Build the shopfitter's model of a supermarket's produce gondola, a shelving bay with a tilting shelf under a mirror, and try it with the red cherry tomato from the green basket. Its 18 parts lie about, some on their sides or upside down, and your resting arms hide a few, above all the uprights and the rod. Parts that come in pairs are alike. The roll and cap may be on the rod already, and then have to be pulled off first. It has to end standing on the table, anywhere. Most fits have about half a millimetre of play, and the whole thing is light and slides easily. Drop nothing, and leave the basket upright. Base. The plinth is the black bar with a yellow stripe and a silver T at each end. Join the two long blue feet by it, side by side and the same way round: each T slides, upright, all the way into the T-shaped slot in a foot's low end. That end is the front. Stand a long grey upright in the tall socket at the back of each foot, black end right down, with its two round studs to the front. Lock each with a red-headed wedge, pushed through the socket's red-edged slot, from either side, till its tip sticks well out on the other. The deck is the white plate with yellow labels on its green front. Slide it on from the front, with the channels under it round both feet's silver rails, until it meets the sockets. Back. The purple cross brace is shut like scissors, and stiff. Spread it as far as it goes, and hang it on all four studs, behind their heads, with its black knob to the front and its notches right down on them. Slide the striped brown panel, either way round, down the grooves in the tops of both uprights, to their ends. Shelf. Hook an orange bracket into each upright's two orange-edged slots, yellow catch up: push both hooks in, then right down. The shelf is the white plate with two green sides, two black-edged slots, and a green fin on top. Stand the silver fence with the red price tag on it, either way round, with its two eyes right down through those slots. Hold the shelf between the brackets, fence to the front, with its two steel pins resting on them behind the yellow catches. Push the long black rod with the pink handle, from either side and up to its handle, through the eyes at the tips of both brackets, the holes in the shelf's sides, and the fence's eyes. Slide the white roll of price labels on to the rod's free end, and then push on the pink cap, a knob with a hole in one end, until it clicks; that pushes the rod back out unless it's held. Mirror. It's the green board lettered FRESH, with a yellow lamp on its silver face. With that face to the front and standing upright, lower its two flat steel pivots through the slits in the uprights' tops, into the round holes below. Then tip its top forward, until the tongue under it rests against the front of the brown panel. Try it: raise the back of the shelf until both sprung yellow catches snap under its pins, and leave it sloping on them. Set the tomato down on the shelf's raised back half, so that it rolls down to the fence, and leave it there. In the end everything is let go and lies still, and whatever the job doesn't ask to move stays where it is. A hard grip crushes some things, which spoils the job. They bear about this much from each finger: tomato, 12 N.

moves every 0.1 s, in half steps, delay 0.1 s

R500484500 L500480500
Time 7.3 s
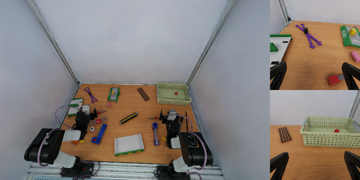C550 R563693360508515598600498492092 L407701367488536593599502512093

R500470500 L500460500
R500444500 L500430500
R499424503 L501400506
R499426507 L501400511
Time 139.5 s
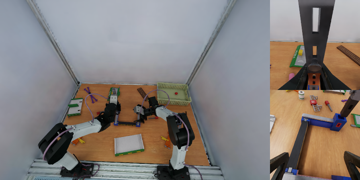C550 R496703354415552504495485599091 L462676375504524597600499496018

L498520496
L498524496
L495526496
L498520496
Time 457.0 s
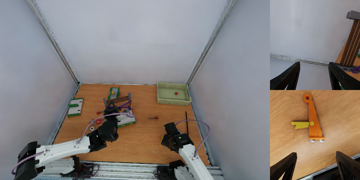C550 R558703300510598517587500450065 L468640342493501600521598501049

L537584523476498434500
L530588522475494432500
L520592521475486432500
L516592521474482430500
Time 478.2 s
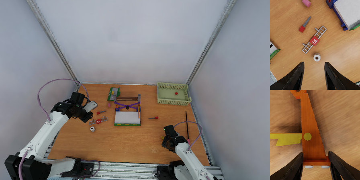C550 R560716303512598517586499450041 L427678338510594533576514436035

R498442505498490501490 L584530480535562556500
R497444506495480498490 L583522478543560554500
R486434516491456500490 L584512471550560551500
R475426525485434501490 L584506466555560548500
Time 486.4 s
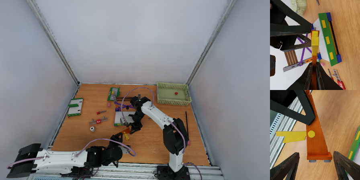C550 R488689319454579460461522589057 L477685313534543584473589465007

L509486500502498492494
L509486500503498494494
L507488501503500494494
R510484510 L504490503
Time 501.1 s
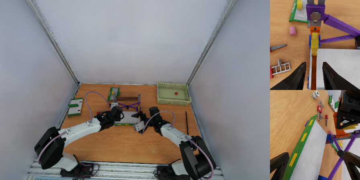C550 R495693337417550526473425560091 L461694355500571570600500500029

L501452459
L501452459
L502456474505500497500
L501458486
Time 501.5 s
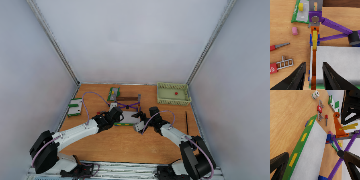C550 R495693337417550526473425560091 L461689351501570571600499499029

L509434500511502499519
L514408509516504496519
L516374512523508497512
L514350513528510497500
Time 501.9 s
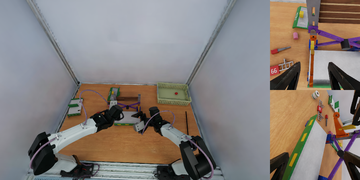C550 R495693337417550526473425560091 L463678353502566575600497499048

L508328507531510499500
L501316502534510500500
L488318490534510504500
L478320485532508505500
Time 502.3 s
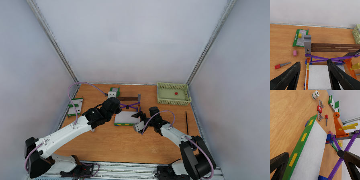C550 R495693337417550526473425560091 L465650356508551586600493495048

L460376485520512521500
L448428492507514535500
L428530500486522558500
L413602511467528574500
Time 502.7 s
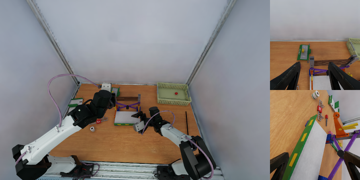C550 R495693337417550526473425560091 L459633356506543590600503491048

L404650504454538579500
L408676490444548578500
L413676469438556567500
L416666457437560556500
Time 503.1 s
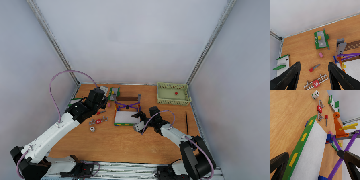C550 R495693337417550526473425560091 L443652360496561579592533479048

L419660437435566544500
L423658423435568535500
L430654408435572523500
L440648396436574512500
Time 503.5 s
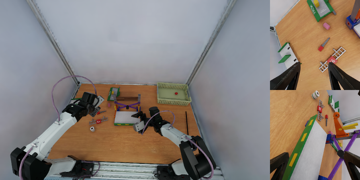C550 R495693337417550526473425560091 L425675354493582557576542449048

L448632415444578501500
L454618439451582492500
L459604470464582483500
L464604488473584478500
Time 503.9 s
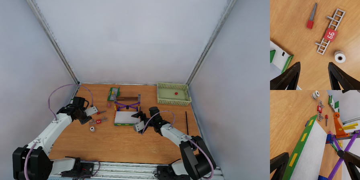C550 R495693337417550526473425560091 L409695345502595531554525420048

L485596490482570475500
L504582495494558476500
L526560493500542479500
L530544493504528482500
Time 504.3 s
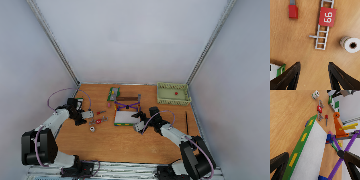C550 R495693337417550526473425560091 L403707345513597520535515408048

L529526491503518485500
L527516490501510486500
L525514487498508488500
L525514482495506487500
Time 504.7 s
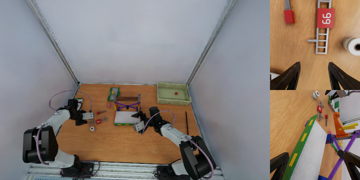C550 R495693337417550526473425560091 L403710346515596522528517406048

L524514481495506487500
L525514480495504487500
L522512481495504487500
L516508487495502491500
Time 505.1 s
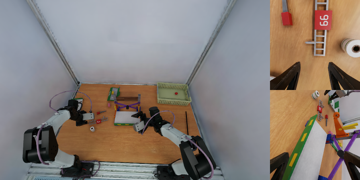C550 R495693337417550526473425560091 L405711345519596520527515405048

L509502495499502494500
L505500497
hold
hold
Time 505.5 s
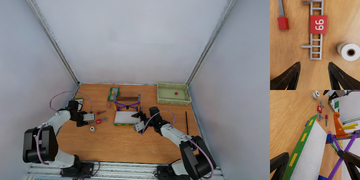C550 R495693337417550526473425560091 L407711344522595520527514405048

hold
L498502496
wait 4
L501514502
L503526505
L504534507
L504526512
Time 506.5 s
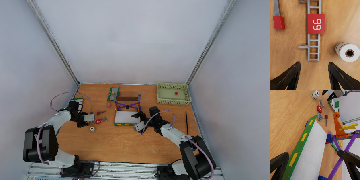C550 R495693337417550526473425560091 L407715343523596518527511404048

L504518516
L503512519506498503500
L505516518
L506518515
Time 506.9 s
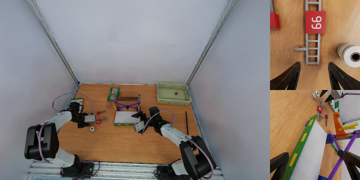C550 R495693337417550526473425560091 L407717344523596518527512404048

L506520515
L504518516
L503512514
L502506512
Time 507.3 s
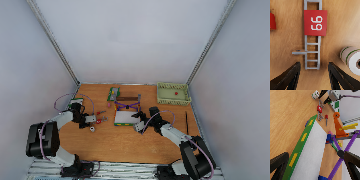C550 R495693337417550526473425560091 L407720344523596518527512404048

L501502511
L501500511
L500502509
L499502507
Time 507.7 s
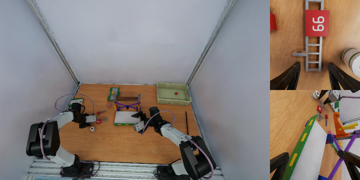C550 R495693337417550526473425560091 L408720345522596519527513405048

L498502505
hold
hold
hold
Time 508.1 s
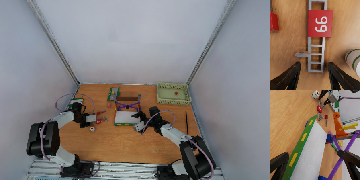C550 R495693337417550526473425560091 L408721346521596520528514405048

hold
hold
L502500499499500498460
L502498499499502498460
L502498499499502498467
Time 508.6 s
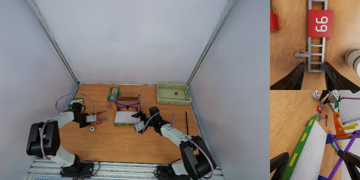C550 R495693337417550526473425560091 L407721346521596520528514405029

L502498499499500498477
L502498499499500498477
L502498499500500500477
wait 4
R490488503494504501500 L500486500
R480474504485508501500 L500474500
R457438505463516504460 L500454500
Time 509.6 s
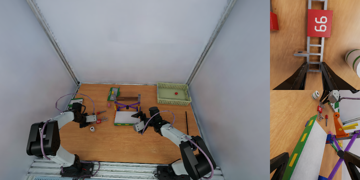C550 R495693337417550525473425561091 L408721346521596520528513405025

R439402510446526506460 L500434504
R439380501430538508460 L498426510
R452386483414546505479 L499426512507500501490
R489426463400552504484 L497428511508500502490
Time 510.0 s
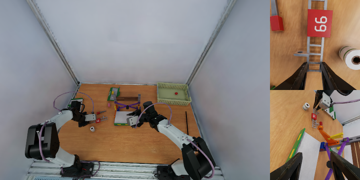C550 R483676337416550521483440578036 L408713345521596519528513405025

R518452457393556503495 L494424510510500506490
R539474454390558502500 L489388513520498512490
R544476451391556504500 L483352516529496516490
R543466454395556504500 L478320505536494521490
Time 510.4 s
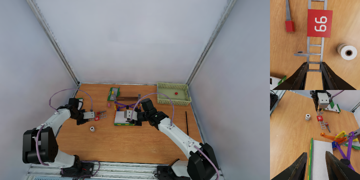C550 R484671331419556516502475597032 L407704346519596522528517405025

R543458450397556507500 L476308493537492523490
R542454448397556507500 L477314465535490522490
R542454443397556507500 L478322446532488521490
R539454441397556507500 L496354441529492516490
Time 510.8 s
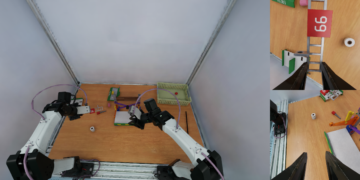C550 R490667325421561510527519594032 L405675346510590543527539412025

R537454437397556507500 L515376444530494509490
R532456437401554505500 L566436471526506493490
R529458439405552505500 L607482497523516479490
R509474454425540504500 L642516510519526467490
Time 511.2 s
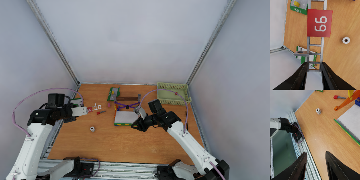C550 R495662316421562503547556568032 L411659338509583555523552417025

R492492468445530502500 L658534515518528457490
R482500483465518503500 L667526506518530449490
R479508491479510502500 L673510496520532444490
R486508499488506502500 L672500474519534442490
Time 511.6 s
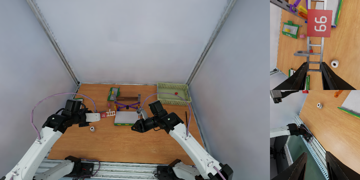C550 R495660312421561499554571545032 L434669334532581550515548413025

R492508502491506500500 L669498459514534441490
R495506503496504500500 L652496446508534443490
R496506502 L638490440504532444490
R498506501 L605480455504524452490
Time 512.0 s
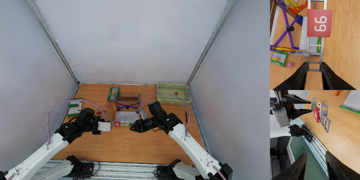C550 R494660311421561499555573542032 L460677322560571538505543410025

R499508503 L580472466505516459490
R499506503 L550464491508508468490
R499506503 L534460504509504475490
R501506502 L525456509511502478490
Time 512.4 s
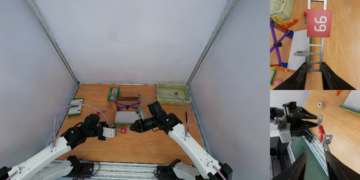C550 R494660311420560499555573541032 L467679317567567532504540408025

R501506502 L524456510512504480490
R502506499 L524458510512504480490
R502506499 L524458510512504480490
R502506499 L524458510513504482490
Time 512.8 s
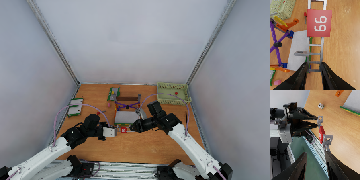C550 R494660312420560499554573542032 L467679317568566532505540408025

R502506499 L521458509513504482490
R504508500 L521460509512504484490
R504508500 L518462508512504484490
R504508500 L515470508510502488490
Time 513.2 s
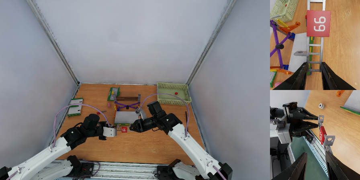C550 R493660312420560499554573542032 L468678317570564533505541409024

R504508500 L513472507508502489490
R504508500 L512474505508502489490
R504508500 L512476505507502492490
R504508500 L509476504507502492490
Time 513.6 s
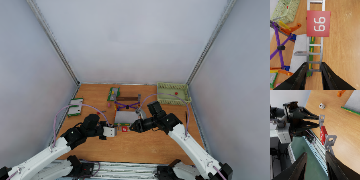C550 R493660311419559499553573542031 L469677318571562534506542410024

R504508500 L508480502505502493490
R503508501 L503490501
R503506501 L502494499
R503506501
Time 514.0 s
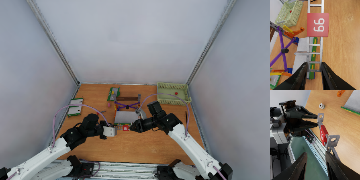C550 R493660311420559499553573542031 L470674318573559535507544411025

R503506501
R500506500
R500506500
R500506500
R501504502
R501504502
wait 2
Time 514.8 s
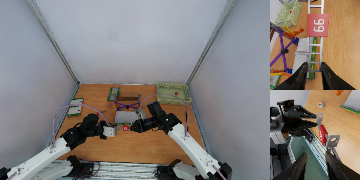C550 R493661311420560498554573541031 L470674318573559534507544410024

hold
R487510500
R477518499
R469522501
R470508503
R471496509506500506500 L497504504
